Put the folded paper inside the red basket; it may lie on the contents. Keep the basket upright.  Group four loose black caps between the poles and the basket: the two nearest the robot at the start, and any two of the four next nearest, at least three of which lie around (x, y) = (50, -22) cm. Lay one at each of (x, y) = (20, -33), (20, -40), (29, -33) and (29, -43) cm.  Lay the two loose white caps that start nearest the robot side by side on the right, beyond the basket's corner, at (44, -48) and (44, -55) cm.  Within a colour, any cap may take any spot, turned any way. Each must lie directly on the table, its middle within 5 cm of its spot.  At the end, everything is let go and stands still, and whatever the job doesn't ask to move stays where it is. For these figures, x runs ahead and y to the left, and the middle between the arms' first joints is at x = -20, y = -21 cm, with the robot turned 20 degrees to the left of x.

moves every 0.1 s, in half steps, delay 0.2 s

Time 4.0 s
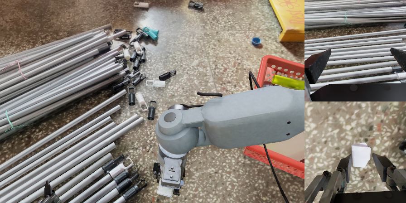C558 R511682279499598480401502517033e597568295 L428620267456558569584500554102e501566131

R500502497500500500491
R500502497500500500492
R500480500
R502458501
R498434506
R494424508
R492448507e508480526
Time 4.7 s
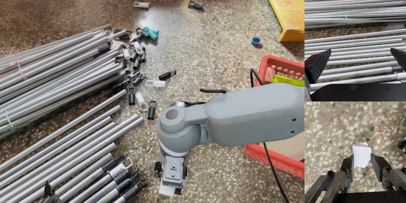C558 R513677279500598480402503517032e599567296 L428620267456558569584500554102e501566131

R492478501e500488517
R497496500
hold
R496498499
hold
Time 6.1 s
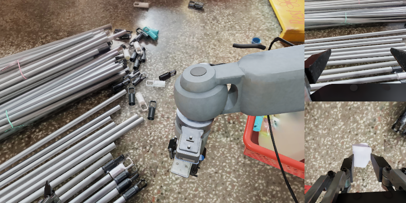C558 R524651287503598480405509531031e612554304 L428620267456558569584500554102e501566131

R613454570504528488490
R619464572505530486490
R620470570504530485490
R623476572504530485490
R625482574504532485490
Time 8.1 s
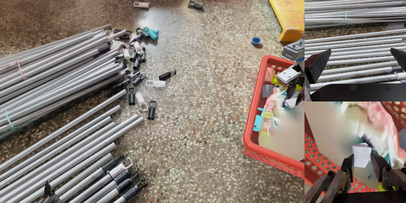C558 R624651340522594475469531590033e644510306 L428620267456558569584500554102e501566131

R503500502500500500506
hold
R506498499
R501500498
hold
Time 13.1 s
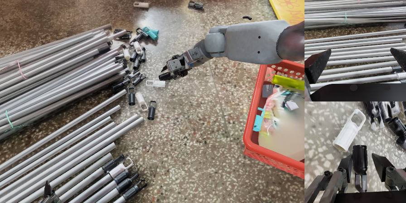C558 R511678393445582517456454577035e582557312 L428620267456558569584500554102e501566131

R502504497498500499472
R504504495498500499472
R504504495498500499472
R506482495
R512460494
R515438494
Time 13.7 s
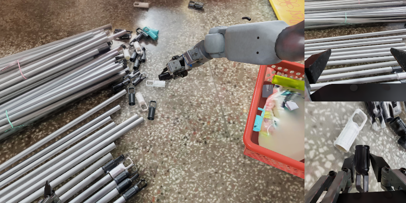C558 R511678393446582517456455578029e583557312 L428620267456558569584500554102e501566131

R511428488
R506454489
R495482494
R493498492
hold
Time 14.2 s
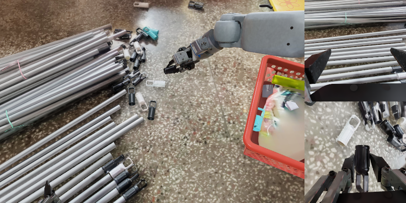C558 R515667392446583517456455578029e600554311 L428620267456558569584500554102e501566131

hold
hold
hold
R518496479493520502490
R536492455485540504490
R548496433480548503490
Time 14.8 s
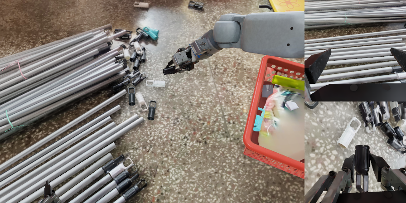C558 R516666391446582518458456580029e602554309 L428620267456558569584500554102e501566131

R537492430479552504490
R534492435480554507490
R534492441480554507490
R539496442479554504490
R536496445479554504490
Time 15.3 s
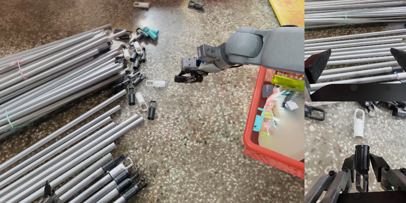C558 R530666375455585527507473596029e621557295 L428620267456558569584500554102e501566131

R533498442480554507490
R536500445480554507490
R542512444479556504490
R542518447479556504490
R528542459481550506490e507500488
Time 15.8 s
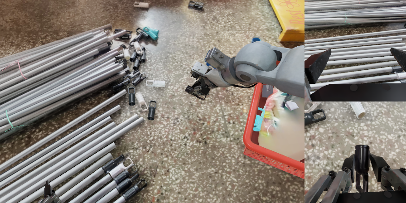C558 R540667362466589530550490586029e626561281 L428620267456558569584500554102e501566131

R525562476484540501490
R508562483490522500490
R504544498497508500490
R503520510501502498524e502488531
R500510500501500498524e511480536
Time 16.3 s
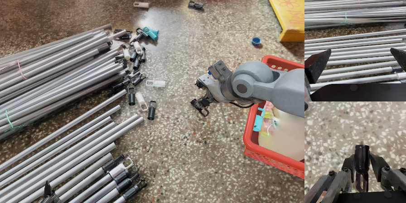C558 R545678353472592528576503565029e625566274 L428620267456558569584500554102e501566131

R503504500501498498521
R500502497500498500507
hold
hold
hold
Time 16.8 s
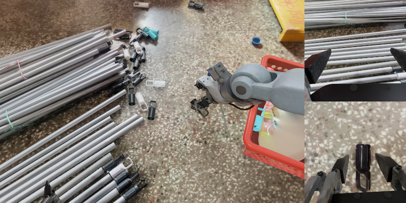C558 R545680354473592528576502565051e626563278 L428620267456558569584500554102e501566131

hold
R501480498
R505458496
R483434512500484500500
R460422527501468498500e521438586
R432438554504456501500e492434621
R418464563506446499500
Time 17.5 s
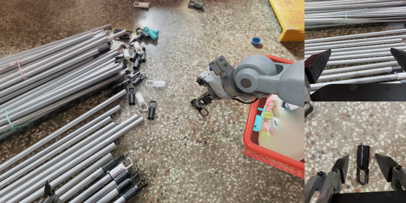C558 R544671354471592526571503570051e627560282 L428620267456558569584500554102e501566131

R422488564502444497500
R424492571502448497500
R426498575504450498500
R423502572504452498500
R440506563502464497500
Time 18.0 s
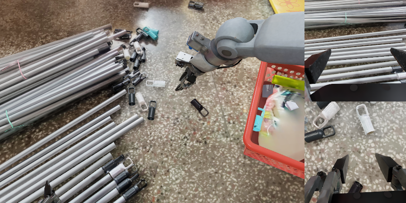C558 R524664369462592512530500595051e616550307 L428620267456558569584500554102e501566131

R454508555502474497500
R482508531501488498500
R499504514
R506504502
hold
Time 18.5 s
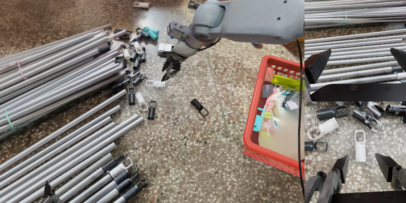C558 R512666381461592504506498600051e595548317 L428620267456558569584500554102e501566131

hold
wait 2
R496526499
R496552499
R493566500
R491562508
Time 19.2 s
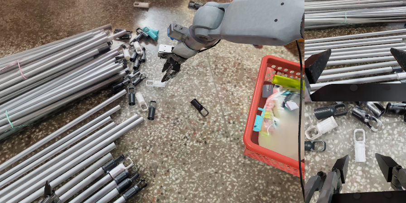C558 R510670380460592503505499600051e591550317 L428620267456558569584500554102e501566131

R490544510
R497530510
R504514508501502498460
R504504505501500498460
R505500504501500498460
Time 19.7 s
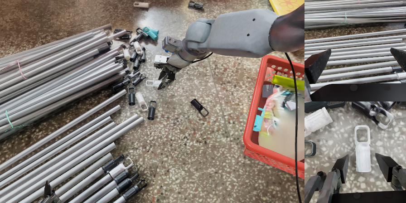C558 R507680380460592503506499600046e580553315 L428620267456558569584500554102e501566131

R503500502500500500474
R503500502500500500474
R503500502500500500474
R504478501
R507456500
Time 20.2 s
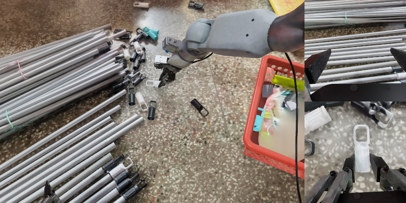C558 R508680381461592503505499600027e580553315 L428620267456558569584500554102e501566131

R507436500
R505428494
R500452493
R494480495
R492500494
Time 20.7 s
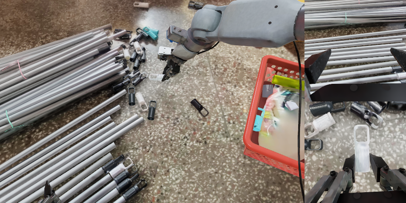C558 R512669381461592504506499600027e592550317 L428620267456558569584500554102e501566131

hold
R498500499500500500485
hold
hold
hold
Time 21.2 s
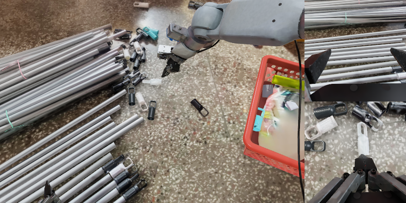C558 R511668380461592503505499600000e593549317 L428620267456558569584500554102e501566131

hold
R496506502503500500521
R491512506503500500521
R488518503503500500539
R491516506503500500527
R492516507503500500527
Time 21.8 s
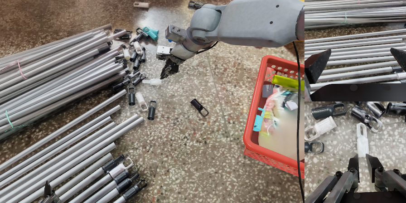C558 R509669381461592505506497600020e592550317 L428620267456558569584500554102e501566131

R491516508503500500515
R484532508503500500508
R477548510
R482544507
R494532508
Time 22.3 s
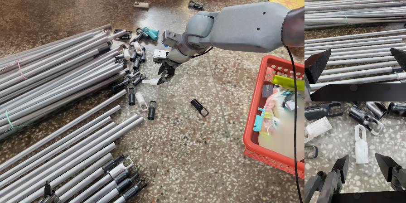C558 R506675382460592507505495600051e585552316 L428620267456558569584500554102e501566131

R503516510500502497460
R503506502500500497460
R502500504500500500460
R502500501500500500474
R500500500500500500474
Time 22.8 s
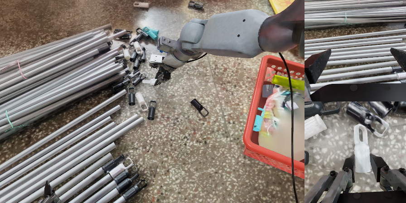C558 R504680383461592507506495600027e575553315 L428620267456558569584500554102e501566131

R498500499500500500474
R503478500
R507456498
R508434499
R504426491
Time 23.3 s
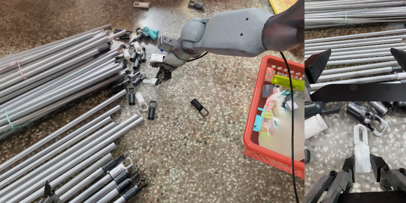C558 R505678384462592507506495600027e578553315 L428620267456558569584500554102e501566131

R498452493
R492482494
R495500494
hold
hold
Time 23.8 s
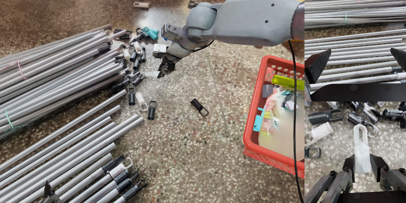C558 R507667383461592507506495600027e591549317 L428620267456558569584500554102e501566131

hold
R529498504500512500490
R563494510499524502490
R605494514497538500490
R620494513496550502490
R623496510496554502490
R621498508496556502490
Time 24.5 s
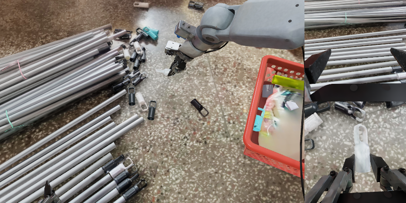C558 R525666386463592516532497595027e605550312 L428620267456558569584500554102e501566131

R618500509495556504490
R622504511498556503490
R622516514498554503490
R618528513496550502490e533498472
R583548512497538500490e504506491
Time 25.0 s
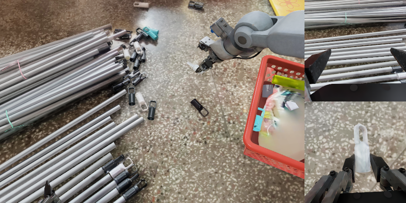C558 R555667389472592529574501567027e620551302 L428620267456558569584500554102e501566131

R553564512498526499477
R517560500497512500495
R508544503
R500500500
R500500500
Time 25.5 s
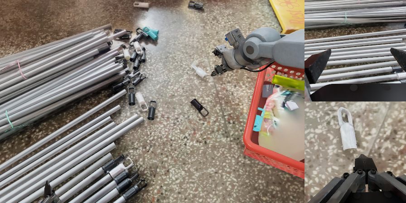C558 R566678390478592532586503551000e620554299 L428620267456558569584500554102e501566131

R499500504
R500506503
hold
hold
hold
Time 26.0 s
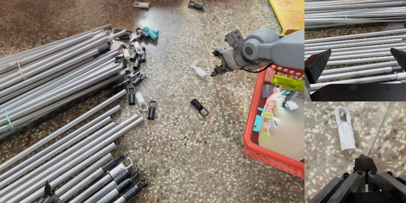C558 R567679390478592533586502551000e620554299 L428620267456558569584500554102e501566131

hold
R501472496
R503444492
R498430496494494495523
R488434496487488490523
R468450513486486492540e486430579
R458466523486484489528
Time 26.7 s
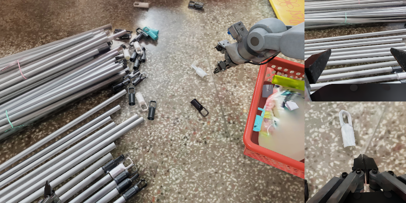C558 R568670388480594528585502553010e623549301 L428620267456558569584500554102e501566131

R461492528486484485525
R462506531488486486513
R482506524494492491507
R502498517
R512500504
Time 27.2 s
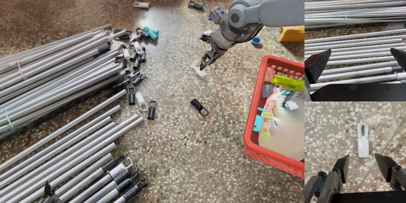C558 R557666391485598514578503562050e612535320 L428620267456558569584500554102e501566131

R504500498
R503500500
hold
R506526499
R508554499497502500500
R507568498
R506564505
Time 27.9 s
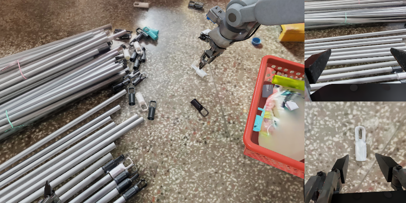C558 R557668393485598514578503562051e607535322 L428620267456558569584500554102e501566131

R504546508e449518504
R505534506e458510506
R507514510502500497469
R504504505501500498469
R500498503500500500477
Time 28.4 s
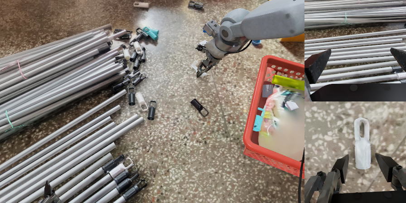C558 R557681393486598513578503562047e596541322 L428620267456558569584500554102e501566131

R498498503500500500492
R499498502500500500493
R497500500500500500493
hold
R500478500
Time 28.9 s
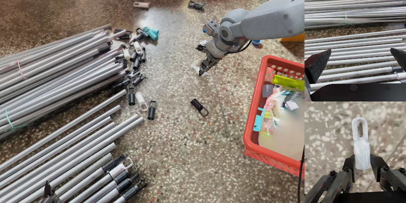C558 R558681394486598513579503562027e596541322 L428620267456558569584500554102e501566131

R501456498
R497464500
R490486497
R491500496
hold
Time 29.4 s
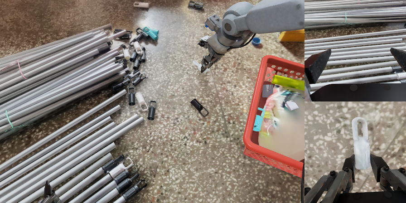C558 R558675394487598513579502562027e601538323 L428620267456558569584500554102e501566131

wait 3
R523498490500518500490
R546496479500538500490
R552512471500542500504
R536526472499540502500
R514532481499522502500e496510495
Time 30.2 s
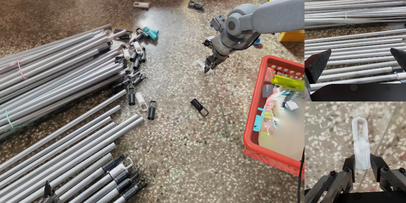C558 R565675391490598516590502543027e606538321 L428620267456558569584500554102e501566131

R508528493500506500500e484504505
R503514500501500498525
R504504501501500498525
R503500502500500500520
R502500501500500500507
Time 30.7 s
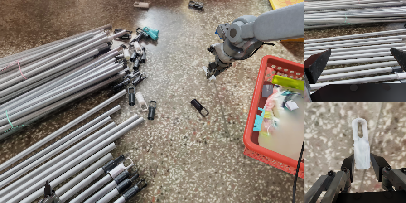C558 R567680388491598517594503534038e607540320 L428620267456558569584500554102e501566131

hold
hold
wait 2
R500476497
R498452493
R465436474497504500500
